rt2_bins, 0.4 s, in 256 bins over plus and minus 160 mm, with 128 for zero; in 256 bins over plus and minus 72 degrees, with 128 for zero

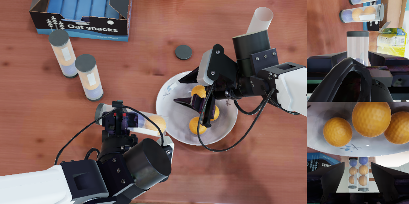R 360 -47 68, 18 77 -61, -98 21 -1, 47. L 269 73 120, 86 4 -51, 51 -6 86, 41. Camera -3 6 741, 44 1 -90, 4 -100 1

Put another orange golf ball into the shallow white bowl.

0 80 111 157 155 122 127 150 128 128 128 128 128 128 255
